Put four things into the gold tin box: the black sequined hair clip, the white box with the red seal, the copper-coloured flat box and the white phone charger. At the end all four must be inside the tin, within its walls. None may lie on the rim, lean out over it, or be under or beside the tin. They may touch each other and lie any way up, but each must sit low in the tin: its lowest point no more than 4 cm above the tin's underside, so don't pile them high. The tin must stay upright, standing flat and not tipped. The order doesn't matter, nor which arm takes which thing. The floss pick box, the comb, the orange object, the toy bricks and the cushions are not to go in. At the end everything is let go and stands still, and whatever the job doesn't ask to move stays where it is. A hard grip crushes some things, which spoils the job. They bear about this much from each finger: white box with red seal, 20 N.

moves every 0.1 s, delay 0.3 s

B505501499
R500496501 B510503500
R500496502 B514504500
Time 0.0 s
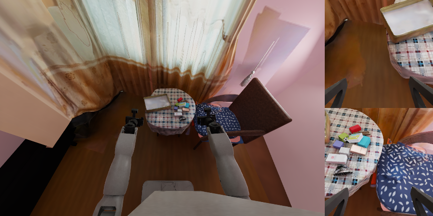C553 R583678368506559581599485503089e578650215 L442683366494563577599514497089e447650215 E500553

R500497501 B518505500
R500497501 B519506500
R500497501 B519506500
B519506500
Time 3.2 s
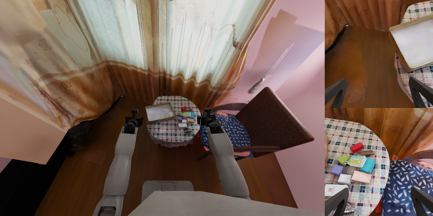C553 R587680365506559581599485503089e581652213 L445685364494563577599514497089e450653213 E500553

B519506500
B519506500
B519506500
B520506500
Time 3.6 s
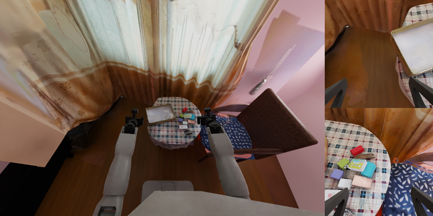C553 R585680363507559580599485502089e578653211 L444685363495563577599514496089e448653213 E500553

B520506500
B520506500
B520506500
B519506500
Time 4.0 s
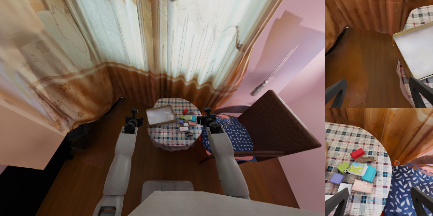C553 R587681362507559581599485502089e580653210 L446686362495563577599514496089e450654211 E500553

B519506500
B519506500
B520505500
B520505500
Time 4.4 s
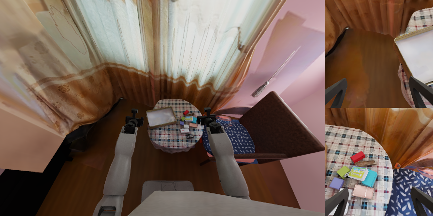C553 R582678368506559581599485503089e576650216 L441682367494563577599514497089e446650216 E500553

B520506500
B520506500
B519506500
B519506500
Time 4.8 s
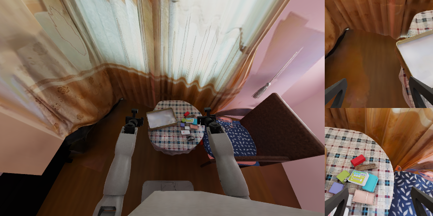C553 R586679364506559581599485503089e581652211 L445684362494563577599514497089e451652211 E500553

B519506500
B520506500
B520506500
B520506500
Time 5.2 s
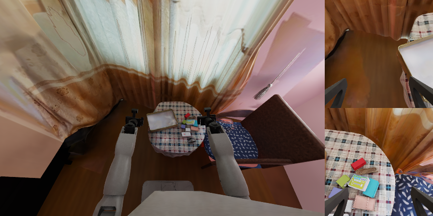C552 R586680364506559581599485503089e580653212 L445685363494563577599514497089e450653212 E500553

B520506500
B519506500
B519506500
B519506500
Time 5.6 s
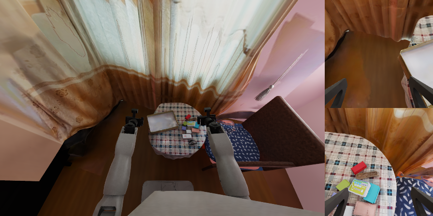C553 R587680363506559581599485503089e580652210 L445685362494563577599514496089e450652211 E500553

B520506500
B520506500
B520506500
B520506500
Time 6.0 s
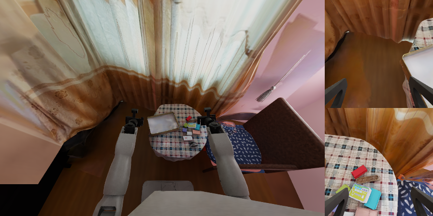C553 R583679367506559581599485503089e577652215 L442684366494563577599514497089e447652215 E500553

B519506500
B519506500
B519506500
B519506500
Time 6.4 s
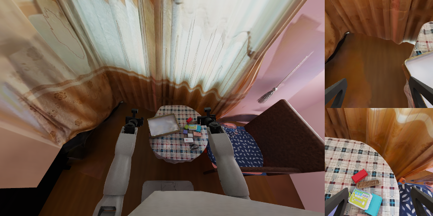C553 R587685361506559581599485503089e581657208 L445690359494563577599514497089e450657208 E500553

B520506500
B520506500
B520506500
B520506500
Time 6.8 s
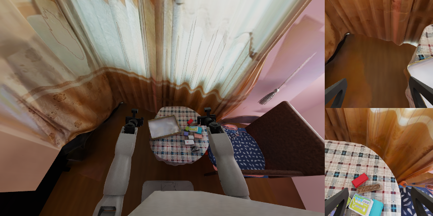C553 R588679365506559581599485504089e583652213 L446684363493563577599514497089e453652212 E500553

B520506500
B519506500
B519506500
B519506500
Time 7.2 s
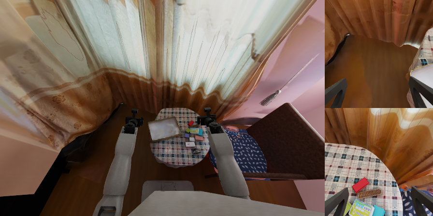C553 R589677365506559581599485503089e583650212 L448682363494563577599514497089e452650213 E500553

B520506500
B520506500
B520506500
B520506500
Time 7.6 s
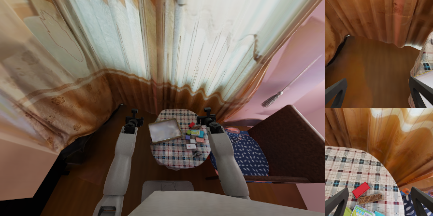C552 R581681364507559581599485503089e574653212 L440686363494563577599514496089e444653213 E500553

B519506500
B519506500
B519506500
B520506500
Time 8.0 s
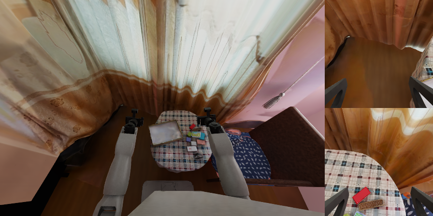C553 R580678367506559581599485503089e574651214 L439683365494563577599514497089e444651215 E500553

B520506500
B520506500
B515505500
B510503500
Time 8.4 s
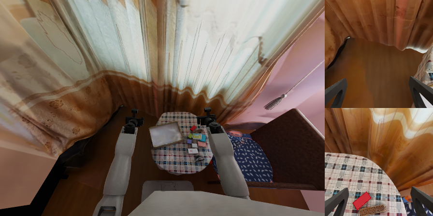C553 R587681363506559581599485504089e583653211 L446685361493563577599514497089e452653210 E500553

B505502500
hold
hold
hold
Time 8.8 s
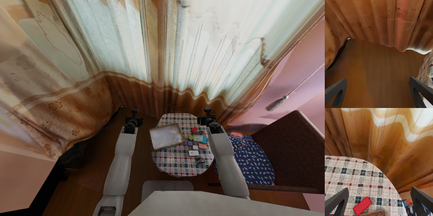C553 R591680361506559581599485503089e586652209 L450685359494563577599514497089e455652208 E500553

R496506491497494498468
R492511482494487495468
R493515475491483493481
R499517473491484492500
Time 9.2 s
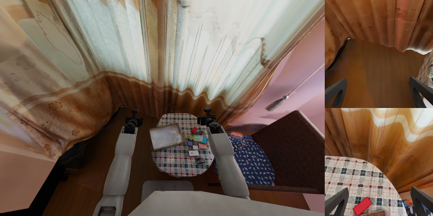C553 R590680361505559581599485505083e587652208 L450685359494563577599514497089e455652208 E500553

R499515474492484492500
R496514474492483492500
R494515474491483492500
R497515474491484492500
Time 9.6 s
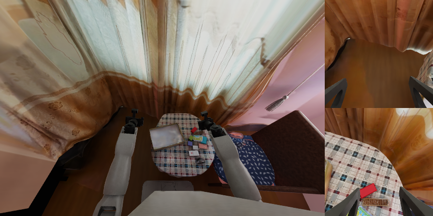C553 R586685352492567574594480528057e601649204 L450685359494563577599514497089e455652208 E500553

R498513475492484492500
R496513476492483492500
R496513476492483492500
R497512478492483492500
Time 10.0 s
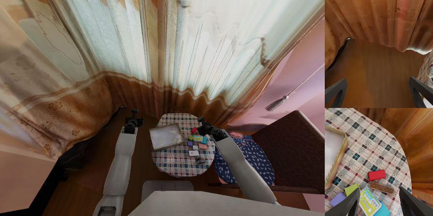C553 R581691342483577562582477552057e617644203 L450685359494563577599514497089e455652208 E500553

R497510480492483493500
R498510481493484493500
R498510480493484492500
R496511479493483492500
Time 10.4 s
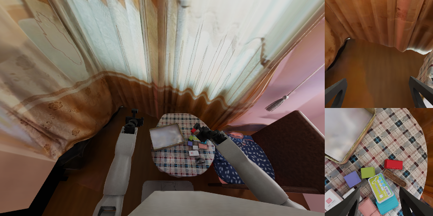C553 R577698330477586546564478573057e630637205 L450685359494563577599514497089e455652208 E500553

R495511479492483493500
R497510482493484493500e511490516
R496510483493484493500e508492516
R494512480493484494500
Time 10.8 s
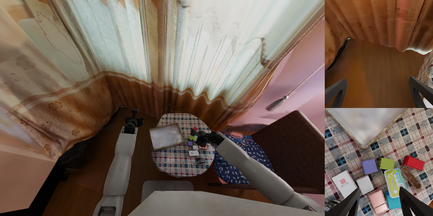C553 R573704319476592529543483589057e639631211 L450685359494563577599514497089e455652208 E500553

R493513479492483494500
R497512483493484493500
R500505495497491495500
R500506499498493497500
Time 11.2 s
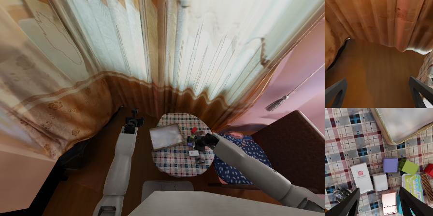C553 R569709309478597513519491598057e642628217 L450685359494563577599514497089e455652208 E500553

R500511497497492497500
R498515493496492497500
R499511497497495498500e493505504
R498508501e493506501
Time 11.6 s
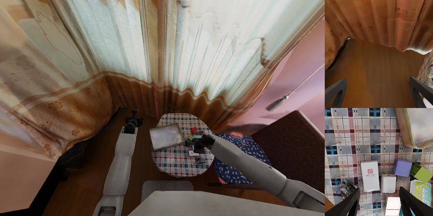C553 R569713304483599504503497600057e643627222 L450685359494563577599514497089e455652208 E500553

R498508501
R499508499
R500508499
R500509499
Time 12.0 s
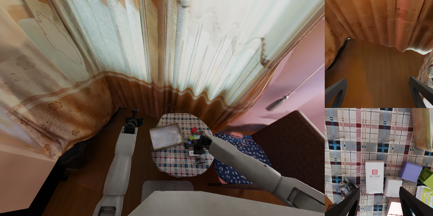C553 R569717303486599499497501600057e641628224 L450685359494563577599514497089e455652208 E500553

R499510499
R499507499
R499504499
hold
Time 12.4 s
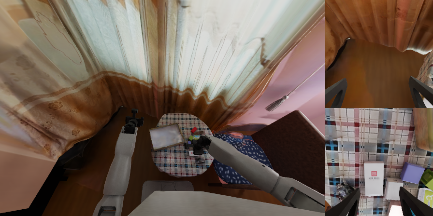C553 R569720303486599499497501600057e640628224 L450685359494563577599514497089e455652208 E500553

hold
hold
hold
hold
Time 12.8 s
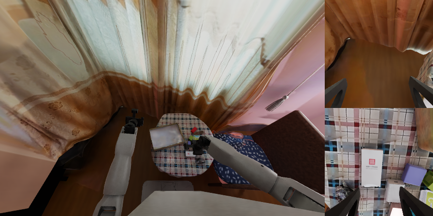C553 R569721303486599499497501600057e639629224 L450685359494563577599514497089e455652208 E500553

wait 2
R495505495500501500500
R491511490501503500500
R489522487500505500500
R490530486499505500500
R495531492499504500500
R497528496
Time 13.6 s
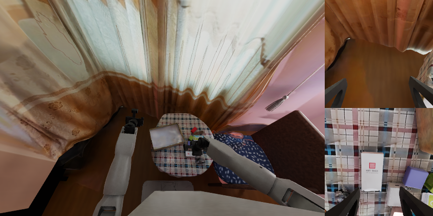C553 R567724302486599501499499600057e638631223 L450685359494563577599514497089e455652208 E500553

R499520499
R499513500
R500506501500500500495
R499502502500500500495
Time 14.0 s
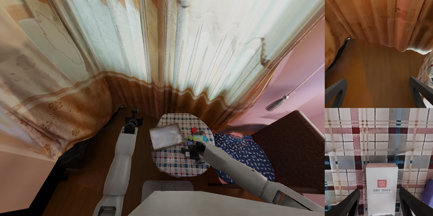C553 R565736298487599500504500600057e632635220 L450685359494563577599514497089e455652208 E500553

R500500502500500500495
R500500501500500500495
R500500500500500500495
R500500501500500500495
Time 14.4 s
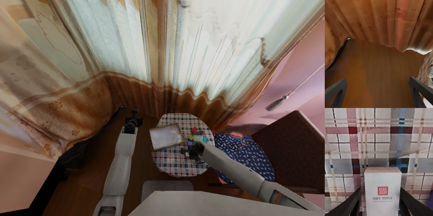C553 R565738298486599500504500600052e631636220 L450685359494563577599514497089e455652208 E500553

R500500502501500500495
R501500502501500500495
R501500502501500500495
R500500502501500500495
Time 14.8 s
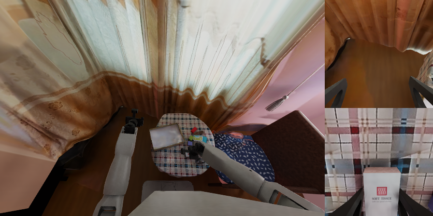C553 R565738298486599499504501600045e631636220 L450685359494563577599514497089e455652208 E500553

hold
hold
hold
R501500501500500499508
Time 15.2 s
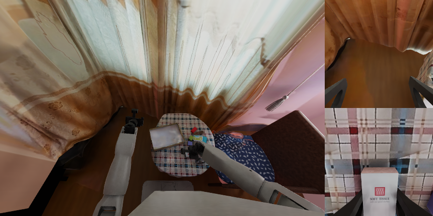C553 R565738298486599500504500600041e631636220 L450685359494563577599514497089e455652208 E500553

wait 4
R500491500
R500482500
R498467500
R499457500
R496457505
R491461510
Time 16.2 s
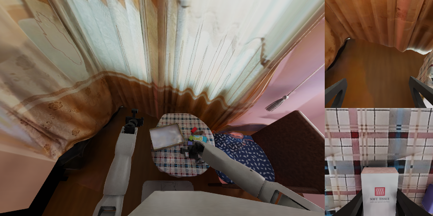C553 R563734298487599501503500600040e632635221 L450685359494563577599514497089e455652208 E500553

R492477506e501499503
R496491502e498502498
R498499496
R498503491
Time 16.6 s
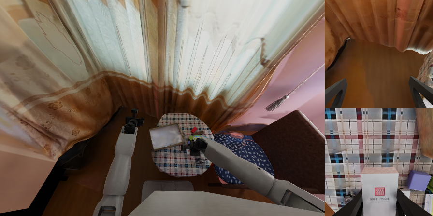C553 R563719301488599501503499600040e637631222 L450685359494563577599514497089e455652208 E500553

R498501493
R498500496
R499500497
R499500498
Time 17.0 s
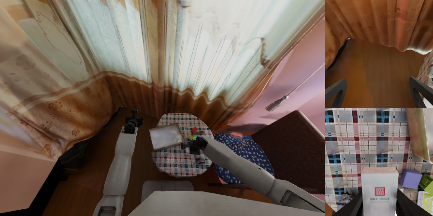C553 R562718302488599502504498600040e636632222 L450685359494563577599514497089e455652208 E500553

hold
hold
hold
hold
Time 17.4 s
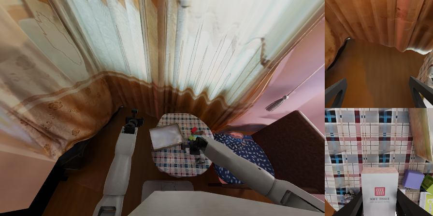C553 R562718301487599501504499600040e636632222 L450685359494563577599514497089e455652208 E500553

R489496505500498500500
R479493510500497500500
R467490516501496500500
R464488522502495501500
R465488523502495500500
R467491522501496500500e473511520
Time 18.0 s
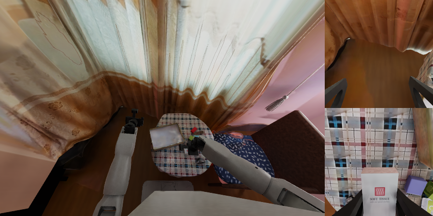C553 R557718301488599498500502600040e634633225 L450685359494563577599514497089e455652208 E500553

R465494520501496500500e470512519
R462495518501495500500
R473497510500496500500
R474495516501497500500
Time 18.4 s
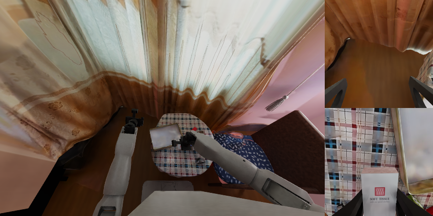C553 R544714309488599499494500600040e625636233 L450685359494563577599514497089e455652208 E500553

R471497519501496500500
R468498522501495499500e467507519
R473496516501497500500e473507511
R468497512500497501500
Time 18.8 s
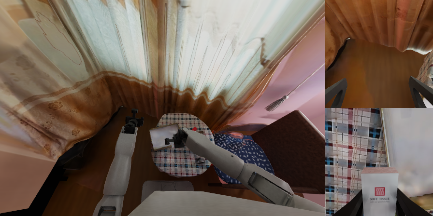C553 R533713312488599498488501599040e615639239 L450685359494563577599514497089e455652208 E500553

R468500513500496500500
R467501517501495499500
R475497516501496500500
R476506514501497501500
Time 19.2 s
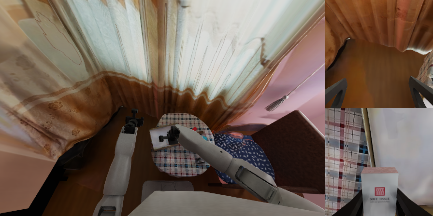C553 R521713317489599497483501598040e605641245 L450685359494563577599514497089e455652208 E500553

R479520512501497500500
R480527511500497499500
R486517504
R490513504
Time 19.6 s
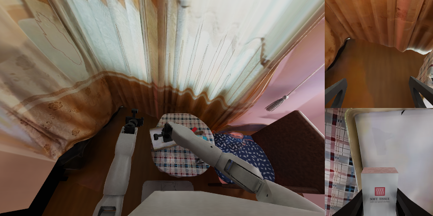C553 R511715323489599497477500597040e595641251 L450685359494563577599514497089e455652208 E500553

R495513505
R501517505
R500515502
R500512502
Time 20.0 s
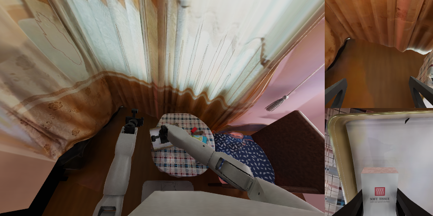C553 R506724323490599496474501597040e588642252 L450685359494563577599514497089e455652208 E500553

R500508501
R497506500
R498507500
R498507501
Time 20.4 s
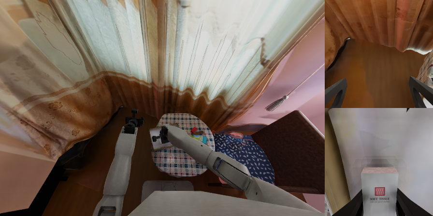C553 R508729325491600496475501597040e585642253 L450685359494563577599514497089e455652208 E500553

R500508501
R500507501
R499504501501500501514
R498501501501500501513
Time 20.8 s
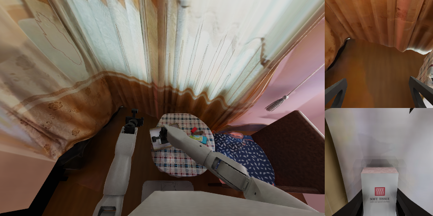C553 R508732325491599497475501597040e584643252 L450685359494563577599514497089e455652208 E500553

R499500500500500500508
hold
hold
hold
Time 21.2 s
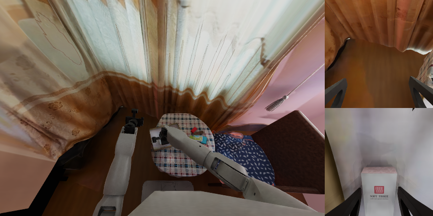C553 R508733325490599497475500597052e583643252 L450685359494563577599514497089e455652208 E500553

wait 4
R500491500
R501483500
R502468500
R505458501
R521459495501497500500
R534465489502494499500
